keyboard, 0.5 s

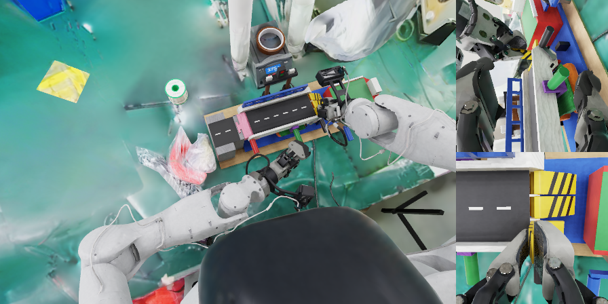R 281 912 344, -28 85 44, 94 14 33, 4. L 203 886 192, 78 28 57, -9 94 -34, 69. Camera 1044, 0 98 22, 100 0 0

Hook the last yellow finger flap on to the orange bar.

R> a1 f5 s1 x4
